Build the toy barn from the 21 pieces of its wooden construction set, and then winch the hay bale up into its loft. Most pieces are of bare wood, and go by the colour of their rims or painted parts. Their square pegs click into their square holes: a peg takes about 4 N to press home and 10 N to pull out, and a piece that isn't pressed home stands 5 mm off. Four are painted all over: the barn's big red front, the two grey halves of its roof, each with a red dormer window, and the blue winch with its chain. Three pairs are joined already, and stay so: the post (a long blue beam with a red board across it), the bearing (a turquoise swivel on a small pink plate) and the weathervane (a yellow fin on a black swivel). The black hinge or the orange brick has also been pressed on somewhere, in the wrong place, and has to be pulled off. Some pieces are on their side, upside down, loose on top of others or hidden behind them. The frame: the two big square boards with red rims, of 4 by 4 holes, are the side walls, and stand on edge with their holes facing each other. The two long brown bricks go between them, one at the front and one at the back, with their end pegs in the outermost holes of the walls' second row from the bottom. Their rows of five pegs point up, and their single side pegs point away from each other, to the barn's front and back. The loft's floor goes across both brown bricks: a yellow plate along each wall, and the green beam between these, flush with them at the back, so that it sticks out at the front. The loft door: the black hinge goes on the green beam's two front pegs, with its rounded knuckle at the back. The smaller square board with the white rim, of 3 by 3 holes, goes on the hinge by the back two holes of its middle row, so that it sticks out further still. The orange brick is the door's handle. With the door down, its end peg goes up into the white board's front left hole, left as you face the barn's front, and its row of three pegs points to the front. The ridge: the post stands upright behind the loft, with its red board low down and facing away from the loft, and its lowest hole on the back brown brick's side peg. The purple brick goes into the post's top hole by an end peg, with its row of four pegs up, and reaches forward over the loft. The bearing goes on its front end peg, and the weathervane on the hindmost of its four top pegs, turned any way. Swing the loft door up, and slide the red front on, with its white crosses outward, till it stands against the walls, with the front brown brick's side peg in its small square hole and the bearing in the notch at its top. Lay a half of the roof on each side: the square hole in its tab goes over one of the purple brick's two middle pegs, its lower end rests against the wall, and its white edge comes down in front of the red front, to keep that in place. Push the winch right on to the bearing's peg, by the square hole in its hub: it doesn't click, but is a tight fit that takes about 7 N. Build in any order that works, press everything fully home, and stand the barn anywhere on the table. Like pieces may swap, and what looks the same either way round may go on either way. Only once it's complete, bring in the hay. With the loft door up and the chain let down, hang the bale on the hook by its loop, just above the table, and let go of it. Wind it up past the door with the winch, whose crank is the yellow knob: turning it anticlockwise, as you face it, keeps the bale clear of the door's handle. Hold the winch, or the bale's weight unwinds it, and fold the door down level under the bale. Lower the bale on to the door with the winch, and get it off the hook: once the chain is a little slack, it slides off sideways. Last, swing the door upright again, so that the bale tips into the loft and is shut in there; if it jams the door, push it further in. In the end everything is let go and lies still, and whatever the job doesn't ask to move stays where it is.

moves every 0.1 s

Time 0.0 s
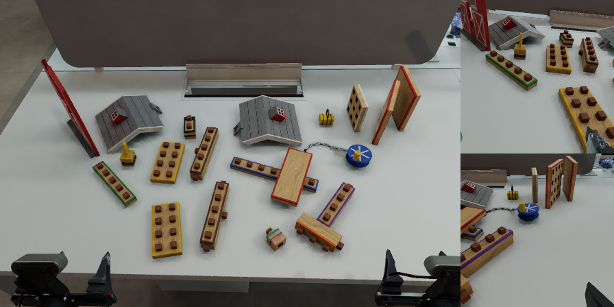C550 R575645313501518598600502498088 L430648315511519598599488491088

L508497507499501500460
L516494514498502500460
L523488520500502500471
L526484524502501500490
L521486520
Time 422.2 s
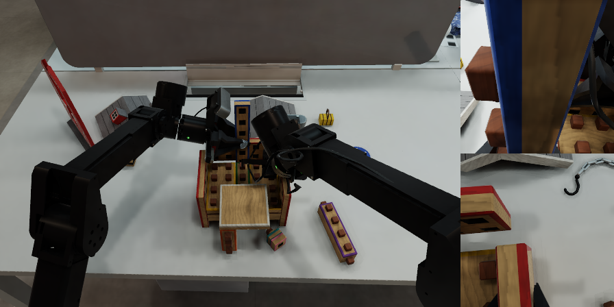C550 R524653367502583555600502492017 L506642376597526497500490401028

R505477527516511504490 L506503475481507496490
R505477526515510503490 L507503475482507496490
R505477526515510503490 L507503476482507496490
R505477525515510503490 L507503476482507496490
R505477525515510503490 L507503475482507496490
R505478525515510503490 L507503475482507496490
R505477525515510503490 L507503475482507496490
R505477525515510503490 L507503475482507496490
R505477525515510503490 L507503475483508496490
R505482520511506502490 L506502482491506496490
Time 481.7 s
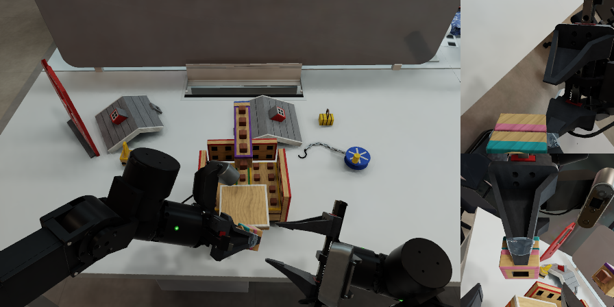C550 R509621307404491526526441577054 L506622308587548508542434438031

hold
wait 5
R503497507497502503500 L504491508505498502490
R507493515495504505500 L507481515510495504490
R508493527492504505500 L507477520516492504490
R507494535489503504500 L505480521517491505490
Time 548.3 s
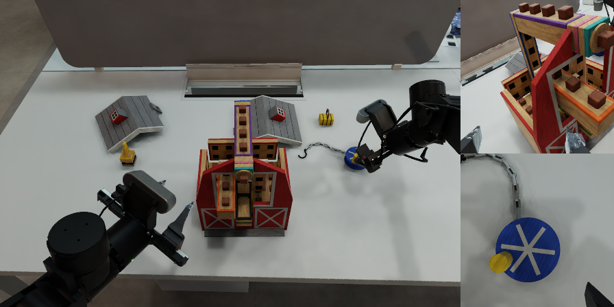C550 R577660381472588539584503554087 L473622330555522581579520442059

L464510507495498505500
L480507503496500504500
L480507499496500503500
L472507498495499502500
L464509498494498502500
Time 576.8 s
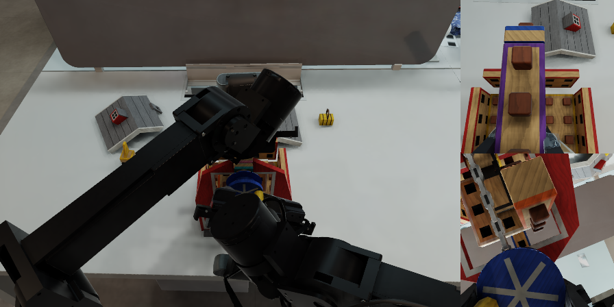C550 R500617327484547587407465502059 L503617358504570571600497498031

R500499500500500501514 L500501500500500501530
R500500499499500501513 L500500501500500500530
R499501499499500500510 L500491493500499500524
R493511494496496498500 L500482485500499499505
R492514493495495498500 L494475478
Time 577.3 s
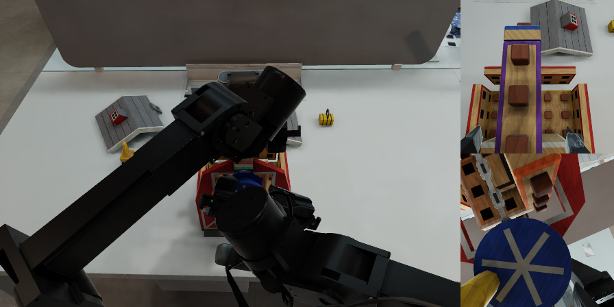C550 R502613329487543589408462505070 L503614355504571571600497497059

R492514493495495498500 L486472476499499499500
R492514493495495498500 L485473481
R495509487495496498500 L477478485499499499500
R499501481495498499500 L470484486
R502494480497499500500 L467484487498500499500
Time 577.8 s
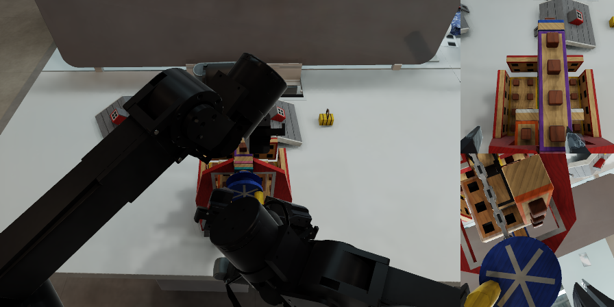C550 R501615324484547587407463503070 L494604346505572569600496497059

R511485485497502504500 L467485487498501498500
R518482490495504506500 L467488485497502498500
R519481492494505507500 L469490485497502498500
R518489498492505508500 L468497491497503497500
R519496504491506509500 L465505497496504496500
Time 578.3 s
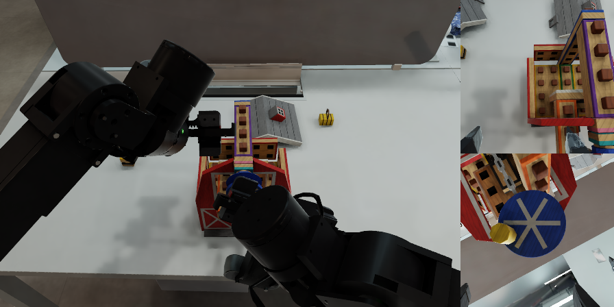C550 R508607321485552584412454513070 L477600341509575565600493495059

R519498507492506510500 L467506502497504495500
R517502507492505511500 L470505501499506494500
R516505507492505511500 L470507500500507493500
R515508505492505511500 L470507500500507493500
R516511504492505511500 L471507497502508493500
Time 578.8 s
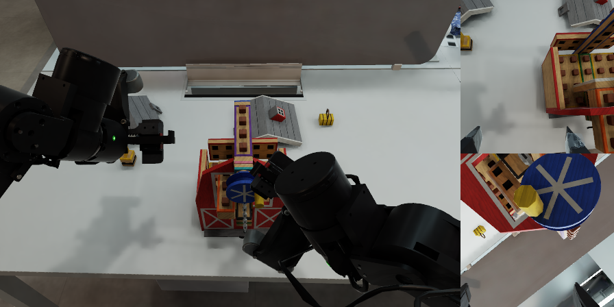C550 R517607325485558580424442528070 L460605340520577561598484488059

R516512504492506511500 L472508493504508493500
R514511504493506511500 L473507493506508493500
R514510503493506512500 L474507491508509493500
R515509503493506513500 L474508488510510493500
R513508503494505512500 L477507488511510493500
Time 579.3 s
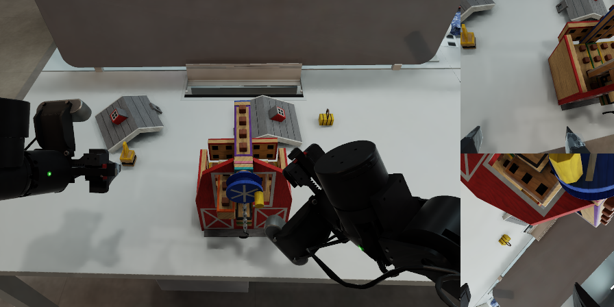C550 R527612328485563576439433543070 L444611334534569564594476477059

R514508502493506513500 L480507486514510495500
R515509502493507515500 L481509483517510496500
R511507501494505512500 L487505487514508497500
R511508500494506513500 L489505487515508499500
R516509500493508516500 L488509483519508499500
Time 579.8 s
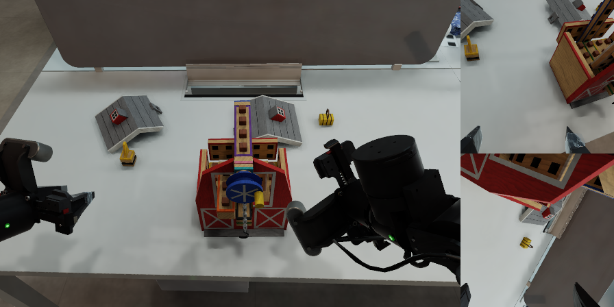C550 R535615329482566573459428556070 L434617326543553573590478463059

R519509499493509518500 L488513479521508501500
R517508498493509519500 L491511480522509503500
R516508497493509520500 L494510481522508504500
R516508497493509520500 L496511482522507505500
R514507496494509520500 L499505490514505504500
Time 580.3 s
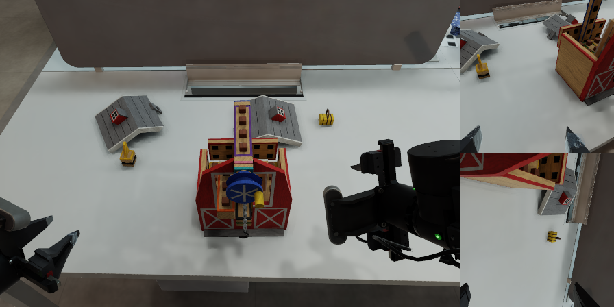C550 R547619329476567570491427568070 L429625316547532582588495452059

R513506495494509519500 L502498497507504502500
R513505494494509520500 L503495500503503500500
R513505493495508520500 L503497500
R512505493495508520500 L502498500
R511504493495508520500 L502498500
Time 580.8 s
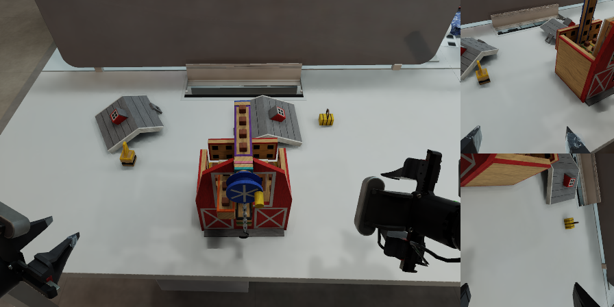C550 R556622326470565570524434571070 L429625316548530582587498450059

R510503492496508521500 L501498500
R509503491496508521500
R508502491497508521500
R508502491497508521500
R508501490497507521500
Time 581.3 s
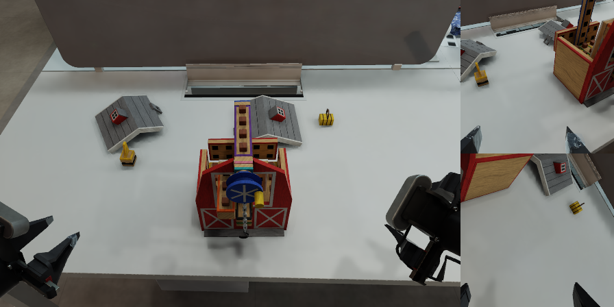C550 R564623322465559573555450567070 L429624316549529582586498449059

R508500490497507521500
R506500490498507521500
R506500489499507522500
R505499489499506522500
R505498489499506522500
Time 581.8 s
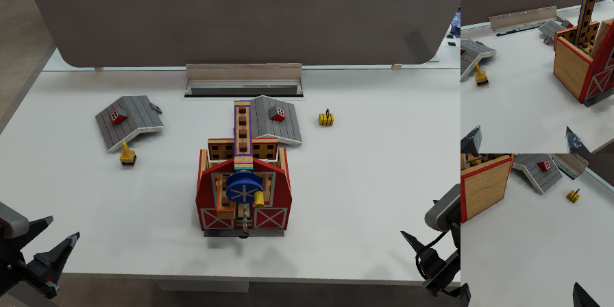C550 R571624317461549578578472556070 L429624316549529582586498449059

R500498493500502515500
R499498493500502513500
R500498492501502514500
R501498492501502514500
R498498495501500510500
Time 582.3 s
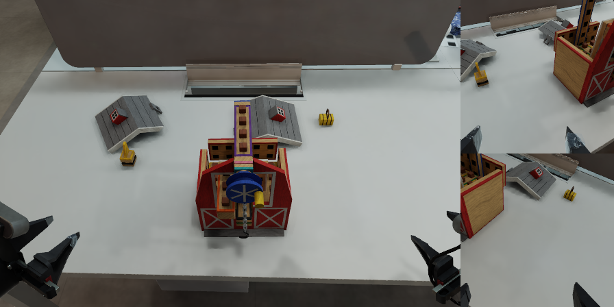C550 R574624314459541582586487549070 L429624316549529582586498449059

R497497495501500509500
R499498494501501510500
R499498493501501512500
R499498493501501512500
R497498496501499509500
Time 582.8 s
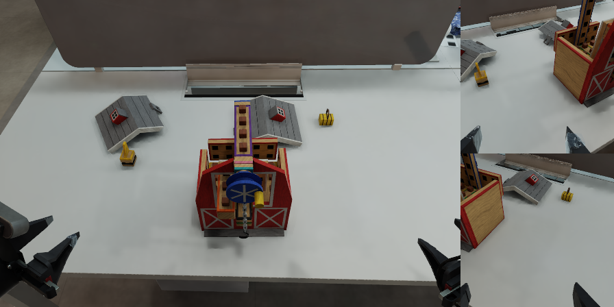C550 R575624312459535585590498544070 L429624316549529582586498449059

R496498498501498505500
R495498499501497503500
R496498499501497503500
R496498499501497503500
R495498499501498502500
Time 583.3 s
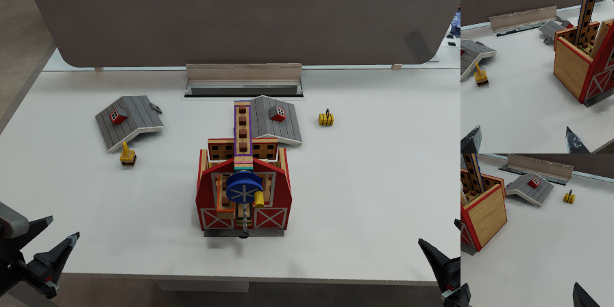C550 R575623312458533584589500545070 L429624316549529582586498449059

R496499499
hold
hold
hold
R503492507498500500460
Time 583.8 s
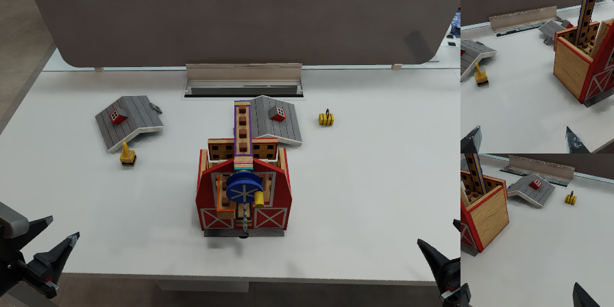C550 R574623312457533584589501545063 L429624316549529582586498449059

R506485514497500500460
R511477526496501499460
R514474535495502498474
R515477538496503497486
R513482535497503497500
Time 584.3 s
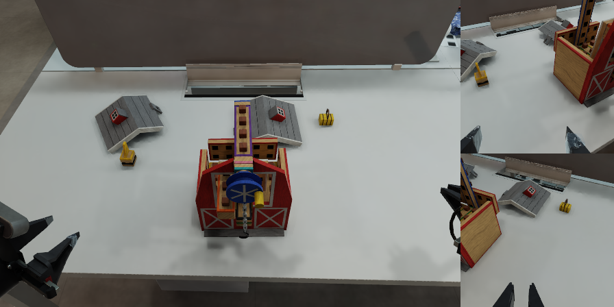C550 R579612326456538581589504546011 L429624316549529582586498449059

R511484533497503498500
R509486535498502498500
R508488536498502498500
R508488536498503497500
R506489537499503497500
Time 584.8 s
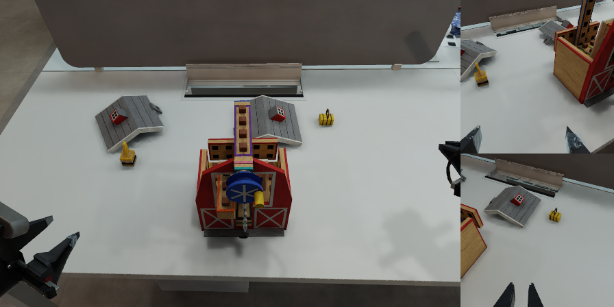C550 R582607343457542580589504546010 L429624316549529582586498449059

R504492538499503498500
R504493538499503498500
R503494538499503498500
R501495538500502497500
R499497537500502497500
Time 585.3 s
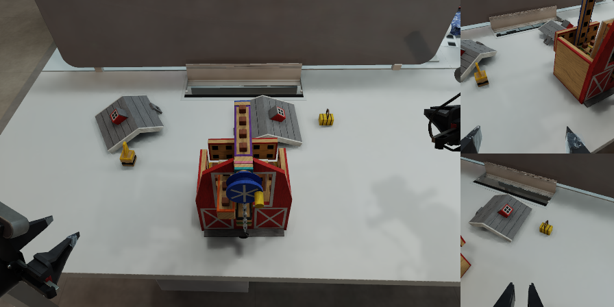C550 R582605362458545579589504545010 L429624316549529582586498449059

R497498537500503498500
R496500538500503498500
R496500538500503498500
R494502537500503498500
R492503536500503498500
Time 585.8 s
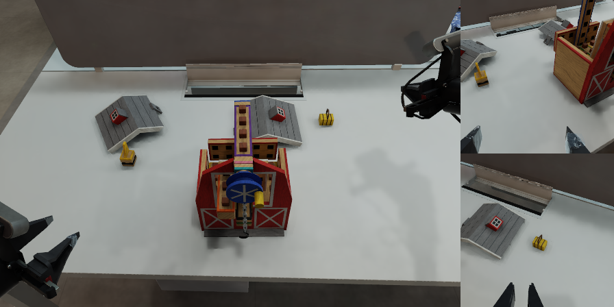C550 R578608380459547578590504544010 L429624316549529582586498449059

R491503535501503498500
R490505534501504498500
R489505534501504498500
R488506533501503498500
R487507532501503499500
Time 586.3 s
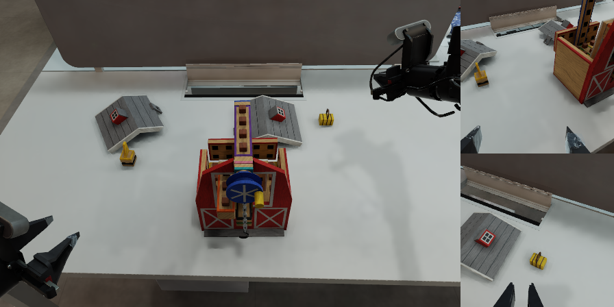C550 R571613396461549578590503543010 L429624316549529582586498449059

R485509531501503499500
R484508530502503499500
R483509529502504499500
R482509528502504498500
R481510527502503498500
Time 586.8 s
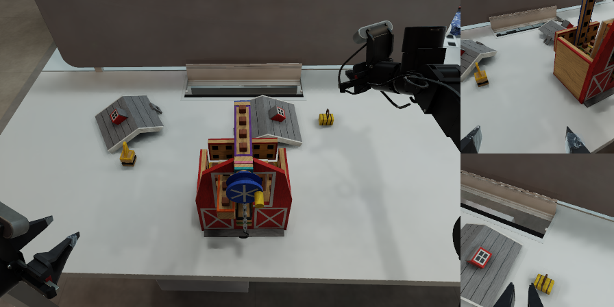C550 R561621410462549579591503542010 L429624316549529582586498449059

R480512525502503499500
R480513523502504499500
R480512522502504499500
R478512521503503500500
R478513519503503500500
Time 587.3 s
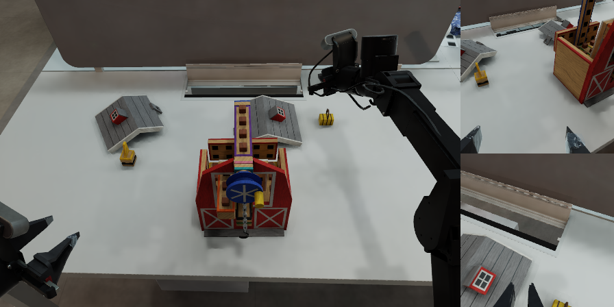C550 R549631420463549579591502541010 L429624316549529582586498449059

R478513519503504499500
R477513517503504499500
R476514515503504500500
R476515514502503500500
R477516512502503500500
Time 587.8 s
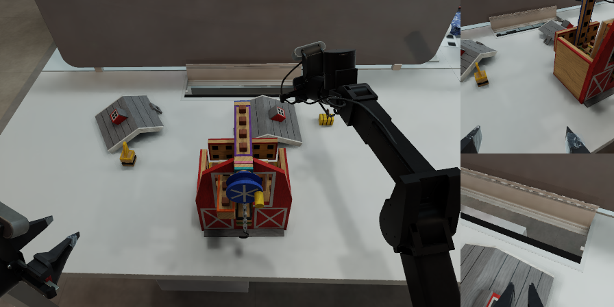C550 R536642426464548580592502539010 L429624316549529582586498449059

R479516508502504500500
R483514507503504500500
R487506507504503500500
R493504506503503500500
R496504505503503500500
